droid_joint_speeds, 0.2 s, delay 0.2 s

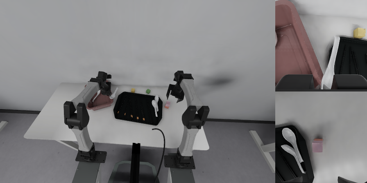R joints 3 121 121 -81 2 21, 400 -271 166, 17 -2 -98, -31 -95 -4, 74. L joints -5 110 96 -48 4 -8, 435 243 138, 46 -12 -88, 0 -99 14, 5. Camera -100 -10 883, 62 2 -78, 6 -100 2

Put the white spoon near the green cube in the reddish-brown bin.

[0.00, 0.00, 0.00, 0.00, 0.00, 0.00, 0.00, 0.16, -0.04, -0.04, -0.02, 0.02, 0.00, 1.00]
